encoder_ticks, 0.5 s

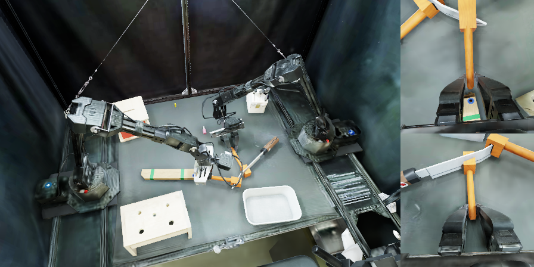R joints -29 34 10 39 85 -146, 40 -116 13, -78 -12 -61, -15 99 0, 12. L joints -7 17 15 -5 40 20, -69 21 36, -10 -27 -96, -91 41 -2, 14. Camera -510 150 905, 60 -13 -79, -22 -97 -1
1714,2437,2163,2495,3012,392,12,1964,2244,2219,1988,2499,2271,14

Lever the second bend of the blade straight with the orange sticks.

1715,2437,2167,2492,3008,392,0,2015,2251,2205,1925,2522,2468,0
